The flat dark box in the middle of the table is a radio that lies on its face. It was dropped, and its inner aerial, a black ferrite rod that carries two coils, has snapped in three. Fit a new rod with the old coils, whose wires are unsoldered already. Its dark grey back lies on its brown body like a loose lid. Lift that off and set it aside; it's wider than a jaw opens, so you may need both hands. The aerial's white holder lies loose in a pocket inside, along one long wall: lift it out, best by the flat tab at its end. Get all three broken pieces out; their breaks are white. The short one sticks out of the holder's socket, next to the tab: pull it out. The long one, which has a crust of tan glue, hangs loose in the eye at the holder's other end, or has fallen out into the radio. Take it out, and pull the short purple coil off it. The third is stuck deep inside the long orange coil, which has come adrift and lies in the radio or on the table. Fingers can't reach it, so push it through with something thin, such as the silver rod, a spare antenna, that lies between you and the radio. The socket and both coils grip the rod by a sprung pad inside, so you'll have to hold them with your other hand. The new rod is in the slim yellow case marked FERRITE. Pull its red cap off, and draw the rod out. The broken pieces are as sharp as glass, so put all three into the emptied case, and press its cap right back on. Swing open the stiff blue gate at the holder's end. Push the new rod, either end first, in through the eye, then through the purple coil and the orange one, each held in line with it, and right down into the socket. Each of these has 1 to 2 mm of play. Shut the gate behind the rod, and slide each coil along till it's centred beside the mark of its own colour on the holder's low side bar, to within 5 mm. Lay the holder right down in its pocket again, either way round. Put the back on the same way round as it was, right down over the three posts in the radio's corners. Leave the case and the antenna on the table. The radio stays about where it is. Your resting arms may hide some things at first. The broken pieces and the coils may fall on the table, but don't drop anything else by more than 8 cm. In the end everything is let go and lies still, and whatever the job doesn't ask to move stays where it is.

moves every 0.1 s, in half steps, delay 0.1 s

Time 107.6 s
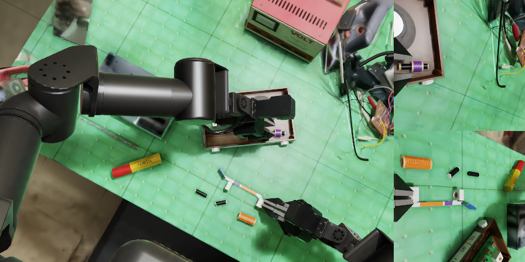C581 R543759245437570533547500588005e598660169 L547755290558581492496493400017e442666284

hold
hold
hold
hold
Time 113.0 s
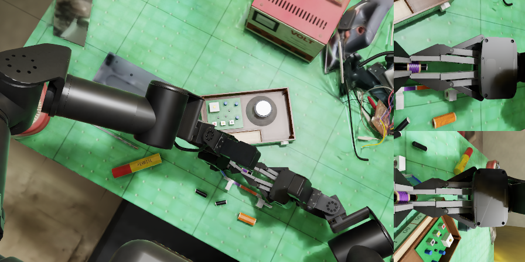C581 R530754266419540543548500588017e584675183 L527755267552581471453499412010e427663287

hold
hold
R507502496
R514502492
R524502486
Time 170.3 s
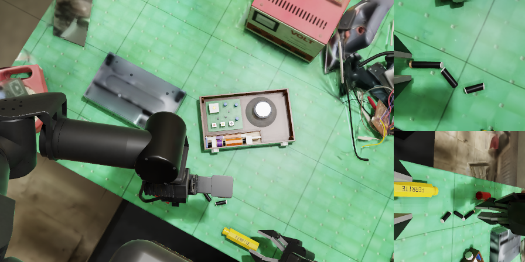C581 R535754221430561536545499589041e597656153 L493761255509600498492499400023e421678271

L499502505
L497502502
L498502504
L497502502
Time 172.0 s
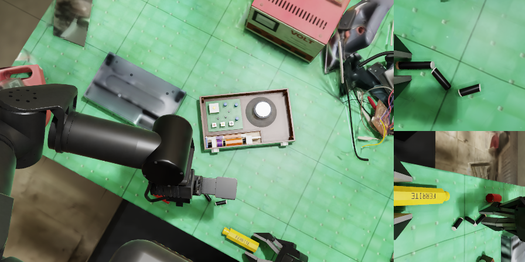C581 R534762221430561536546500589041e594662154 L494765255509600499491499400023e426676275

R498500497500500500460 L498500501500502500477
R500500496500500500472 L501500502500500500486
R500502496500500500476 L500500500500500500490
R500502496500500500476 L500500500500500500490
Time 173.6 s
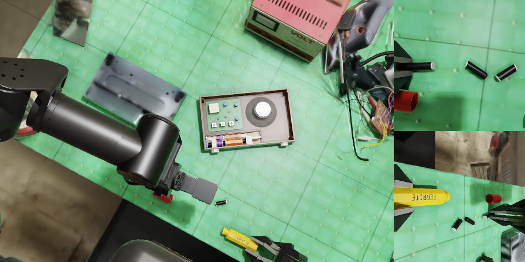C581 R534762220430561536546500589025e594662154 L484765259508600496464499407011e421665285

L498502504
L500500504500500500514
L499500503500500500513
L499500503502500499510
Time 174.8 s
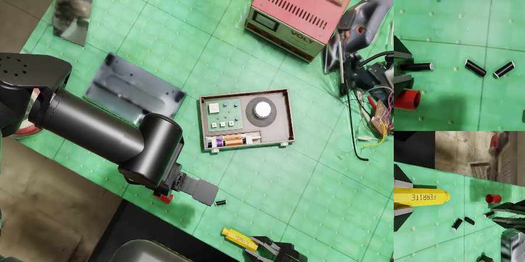C581 R534762220430561536546500589025e594662154 L485762259507600496459499409022e425662287

L563494485501558497500
L568498486502558499500
L565500488503552501500
L560500491504546500500
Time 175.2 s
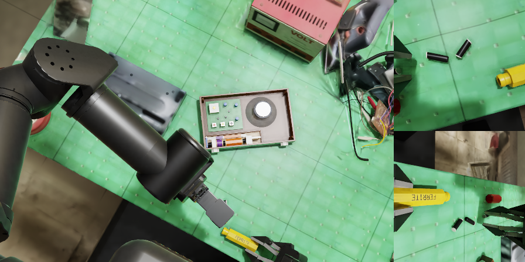C581 R534762220430561536546500589025e594662154 L498761254506599492428499431022e441656291

L531500498504526500500
L507500505503508501500
L496502505
hold
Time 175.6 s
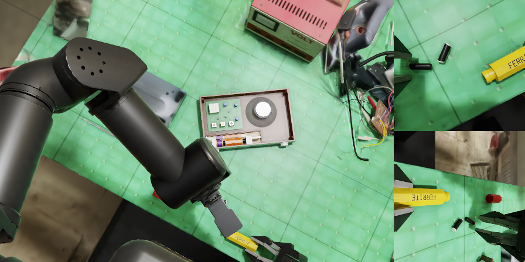C581 R534762220430561536546500589025e594662154 L504761253505600493418500443022e452652292

hold
hold
hold
hold
hold
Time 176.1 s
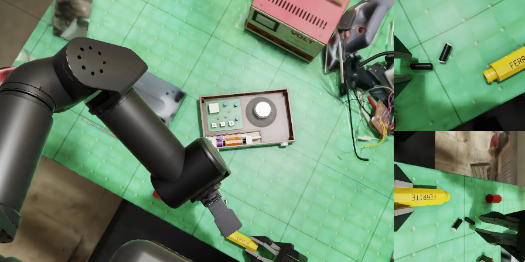C581 R534762220430561536546500589025e594662154 L504761254505600493418500443022e452652292

L502512499
L502524499500502500500
L500524496
L497518495
L497510495
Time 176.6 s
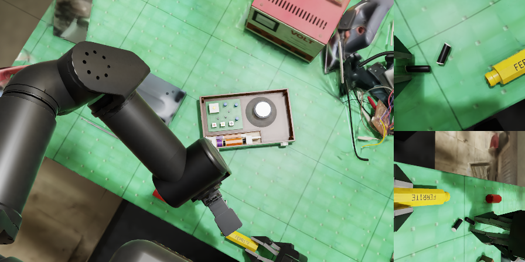C581 R534762220430561536546500589025e594662154 L504765254505600493417500444022e453653291

L497504495
L498502497498502501488
L498500497498502501488
L498500501500500500492e490506499
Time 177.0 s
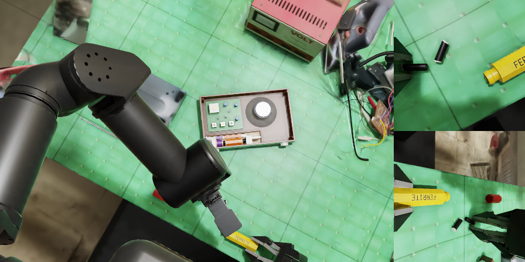C581 R534762220430561536546500589025e594662154 L504766253504600492417499445016e453654290

Le490508499
L497502495
hold
hold
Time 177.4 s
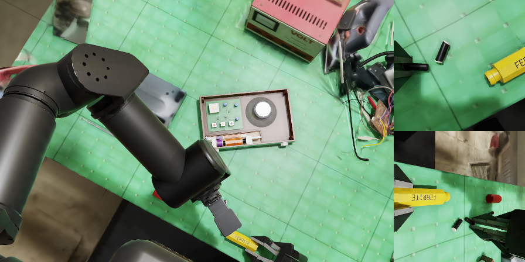C581 R534762220430561536546500589025e594662154 L504766254505600493417500444011e452655290

hold
hold
hold
hold
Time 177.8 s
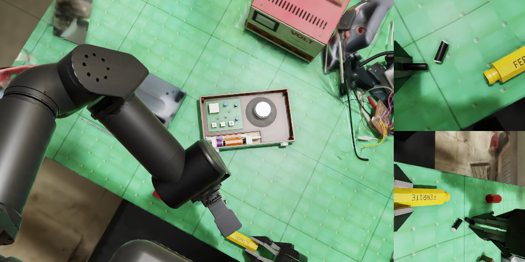C581 R534762220430561536546500589025e594662154 L504766253505600493417500445011e452655290

hold
L500500500500500500489
L500500500500500500489
L500500500500500500491
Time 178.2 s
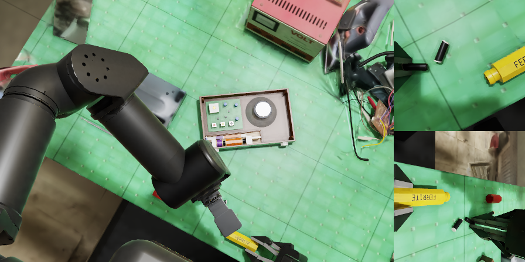C581 R534762220430561536546500589025e594662154 L504766253505600493417500445009e452655290

L500500500500500500491
L500500500500500500491
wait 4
L500490484500492500491
L503482468500484500491
L507488440497464499491
L507496427497446499491
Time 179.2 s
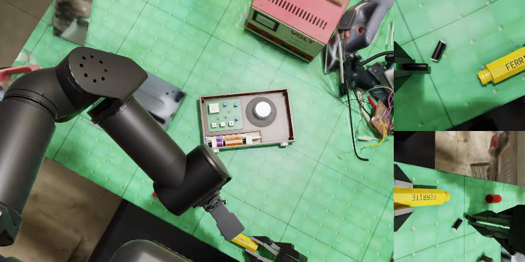C581 R534762220430561536546500589025e594662154 L505763250505600495423501436009e450659287

L505502412495444499491
L507506411495446499491
L510506432494466501491
L515504445492488502491
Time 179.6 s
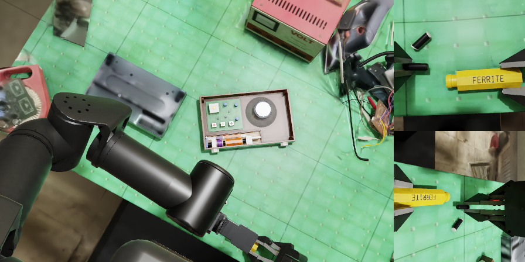C581 R534762220430561536546500589025e594662154 L506763238508600498451502413009e444678273

L516500479
L507500492e509496504
Le505494509
L505500504
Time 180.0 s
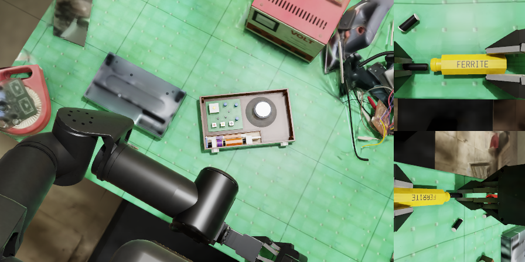C581 R534762220430561536546500589025e594662154 L507764233507600496453499412009e445681268

L505498501
L505498501
L502500499
hold
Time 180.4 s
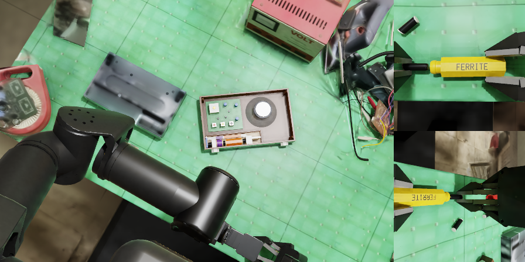C581 R534762220430561536546500589025e594662154 L508764233507600496453500412009e446681268

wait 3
L503500498499498498491
L506498494499496498491
L509500492
L510500490e521492504
L513500490e527488510
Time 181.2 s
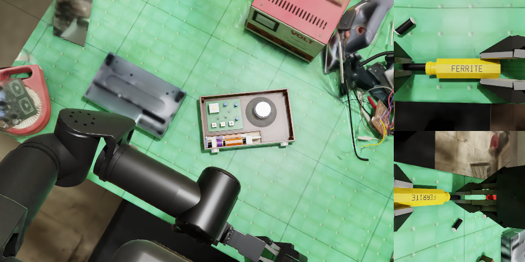C581 R534762220430561536546500589025e594662154 L509764232508600496455500411009e447681267

L517500497
L519500494
L518500492
L510500494e520490507
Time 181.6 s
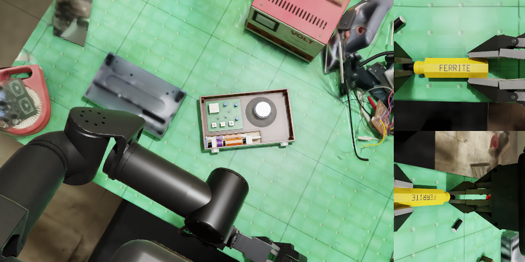C581 R533762220430561536546500589025e594662154 L513764230508600496455500411009e451680268

Le513488511
L503500505500500500514
L502500503500500500512
L500500500500500500509
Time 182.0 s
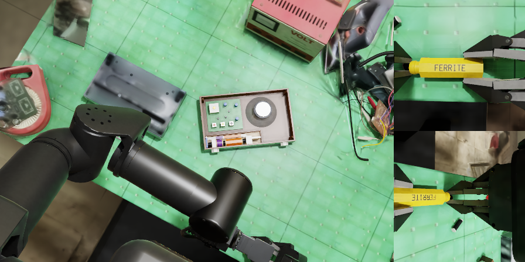C581 R533762220430561536546500589025e594662154 L514764230508600496455500411014e453678269

hold
hold
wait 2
L494492506500496500500
L490484510500490500500
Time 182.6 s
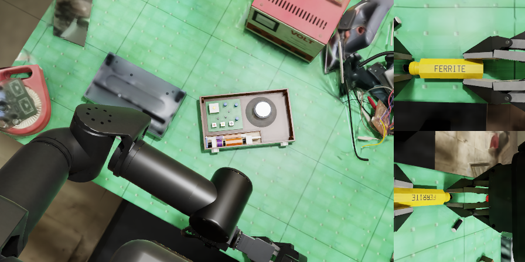C581 R533762220430561536546500589025e594662154 L514763230508600496455500411019e452679269

L490490527500468500500
L493498536498450501500e457522481
L488504539497440502500e453520483
L489504550499436503500
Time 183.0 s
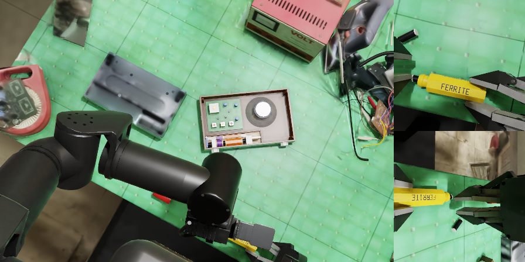C581 R533762220430561536546500589025e594662154 L513761235510600498479500402019e446682266

L490504543497442502500
L489506534497448502500
L490504519498470501500e477500504
L491506505498490501500e492494514
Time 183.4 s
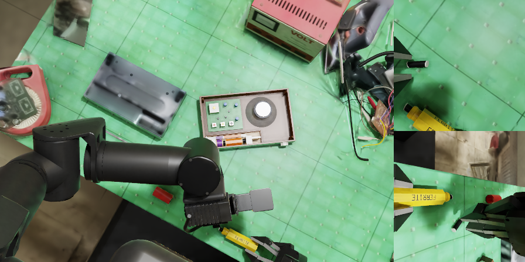C581 R533762220430561536546500589025e594662154 L512761243509600501517499401019e439686262

L497502506
L500500504
hold
hold
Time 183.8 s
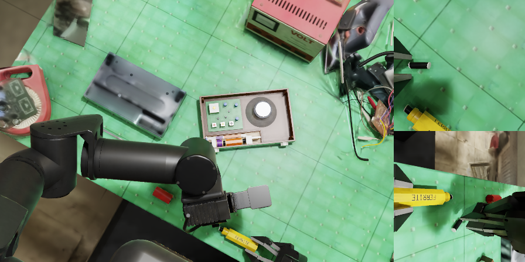C581 R533762220430561536546500589025e594662154 L511761244509600501519499402019e438685263

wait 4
L498512501
L498524501501502502500
L498522501
L503512498e508492514
L503506498e503492514
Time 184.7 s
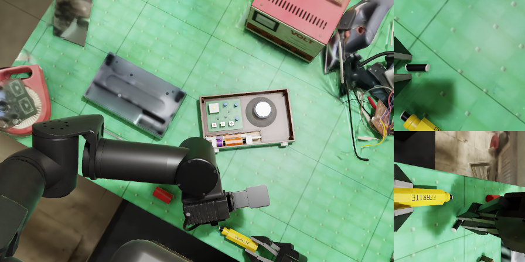C581 R534762220430561536546500589025e594662154 L511765244508600501518499402019e438685263

L499502505
L498500504500500500491
L500500500500500500491
L500500500500500500490
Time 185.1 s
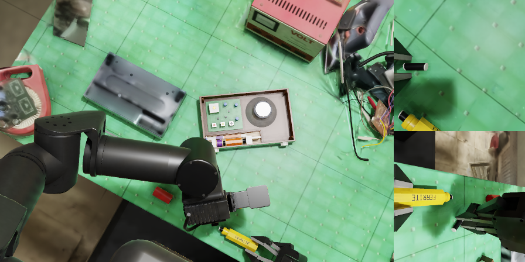C581 R534762220430561536546500589025e594662154 L511766244508600501518499402015e439684265

L500500500500500500494
L502500499500500500491
L502500499500500500491e502492512
L500500500500500500491e502492512
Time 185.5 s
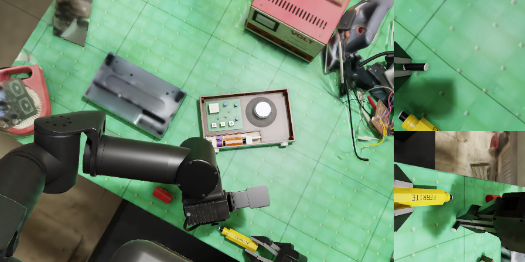C581 R534762220430561536546500589025e594662154 L511765244508600501518499402009e439684265

L499500505
hold
hold
hold
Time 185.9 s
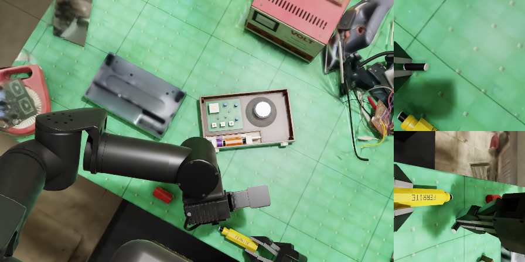C581 R534762220430561536546500589025e594662154 L511765244508600501518500402009e439683266

hold
hold
hold
hold
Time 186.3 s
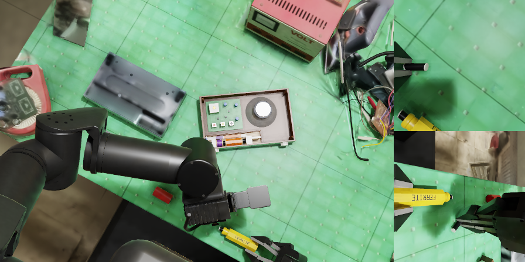C581 R534762220430561536546500589025e594662154 L511765244508600501518499402009e439683266

L494492494500506500491
L489484488500514500491
L486486483502534499491
L485494481502550499491
L481496479500558500491
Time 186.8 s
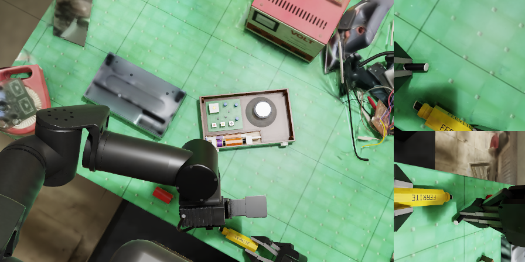C581 R534762220430561536546500589025e594662154 L508764241508600499501499400009e440681269

L482496476500558500491e535458549
L487496477502554499491e541454548
L490496487503550498491
L502496487503530498491
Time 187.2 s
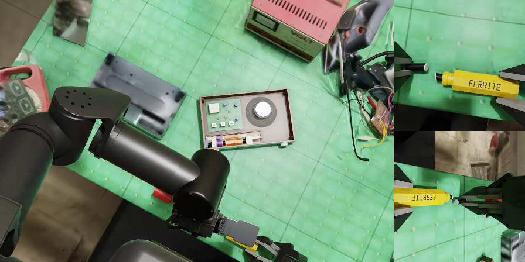C581 R534762220430561536546500589025e594662154 L504764236507600496463498407009e446675276

L514496488502510499491
L511498491
L504500495e511492503
Le507492505
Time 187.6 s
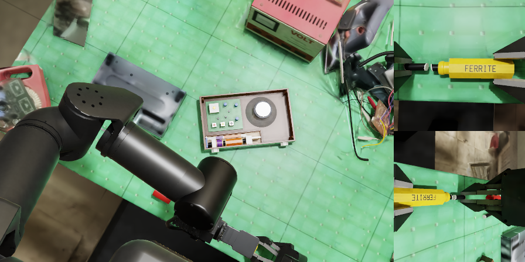C581 R534762220430561536546500589025e594662154 L505764234507600496455499411009e450672277

hold
hold
hold
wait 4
L509500495
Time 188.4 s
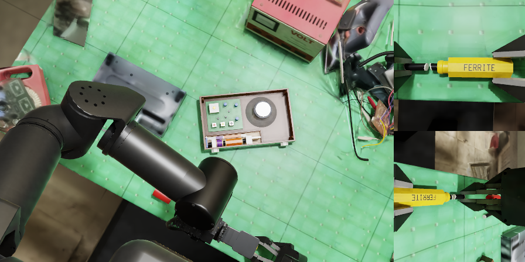C581 R534762220430561536546500589025e594662154 L506763234507600496455499411009e451672278

L517498493
L519498489
L518500487
L518500487
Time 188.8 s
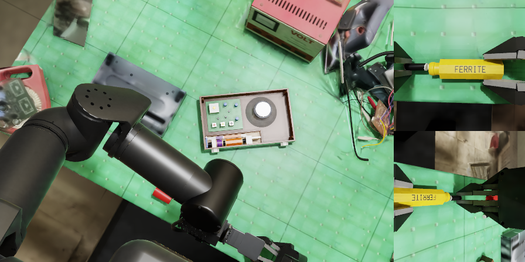C581 R534762220430561536546500589025e594662154 L509763233507600496455500411009e453672277

L516500488e525492499
L519500489e527490498
L523498492
L514498492
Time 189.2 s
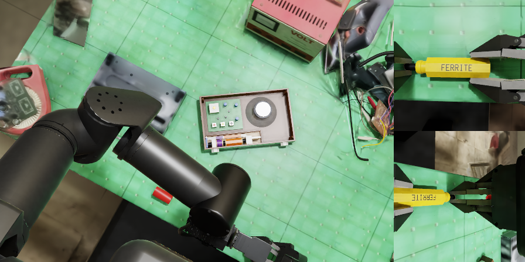C581 R534762220430561536546500589025e594662154 L512763231507600496455500411009e458671275

L505500497
L500500500502500499514
L500500500502502499512
L498500497500502500509
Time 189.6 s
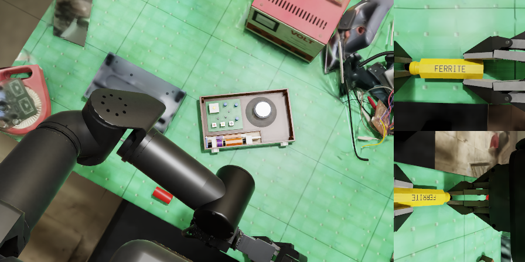C581 R534762220430561536546500589025e594662154 L514763230508600497455501411014e459671275

L498500497
hold
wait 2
L489490509
L478482517500498500500
